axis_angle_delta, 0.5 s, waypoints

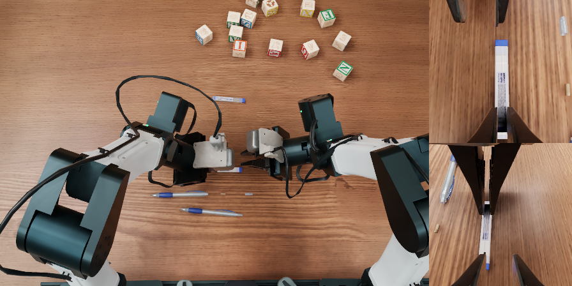R 279 -22 38, 2 85 -53, 100 -1 2, 22. L 266 53 17, -2 -59 -81, -100 1 2, 10. Camera 30 54 898, 32 -1 -95, -1 -100 0

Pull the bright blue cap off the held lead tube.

right position: -1.1 -0.3 -1.6; rotation: -0.56 0.82 -0.07 3.3; gripper: 2.2
left gripper: 0.7
